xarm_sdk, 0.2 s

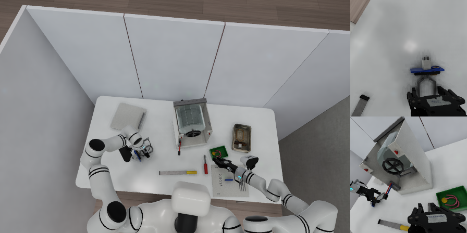R 318 -184 125, 49 64 -59, 34 -77 -54, 24. L 355 228 21, 6 -7 -100, 81 59 1, 60. Camera 34 44 1269, 41 2 -91, 9 -100 2
right.set_servo_cartesian([317.8, -184.2, 125.0, -137.4, -36.6, -4.6])
right.set_gripper_position(326)
left.set_servo_cartesian([355.1, 227.8, 20.9, 179.6, 5.3, 126.2])
left.set_gripper_position(820)

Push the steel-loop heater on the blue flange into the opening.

right.set_servo_cartesian([284.7, -146.1, 158.3, -121.6, -29.1, -10.8])
right.set_gripper_position(377)
left.set_servo_cartesian([355.1, 229.0, 17.9, 180.0, 5.1, 126.2])
left.set_gripper_position(247)
